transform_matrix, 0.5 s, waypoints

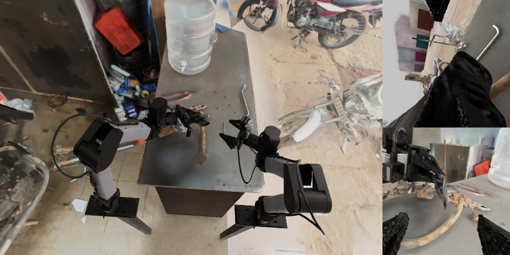R 315 -152 166, 51 86 -10, 86 -51 -3, 83. L 374 -15 161, 36 -91 -23, -29 12 -95, 23. Camera -162 -9 922, 53 1 -85, 6 -100 2
right matrix: 0.076 0.858 0.508 0.315 0.067 -0.513 0.856 -0.152 0.995 -0.031 -0.097 0.166; gripper: 0.083
left matrix: -0.888 -0.288 0.358 0.374 -0.405 0.122 -0.906 -0.015 0.218 -0.950 -0.225 0.161; gripper: 0.023

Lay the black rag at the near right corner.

right matrix: 0.049 0.863 0.503 0.312 0.064 -0.505 0.860 -0.151 0.997 -0.011 -0.080 0.173; gripper: 0.084
left matrix: -0.937 -0.183 0.299 0.357 -0.316 0.073 -0.946 -0.035 0.152 -0.980 -0.126 0.194; gripper: 0.000
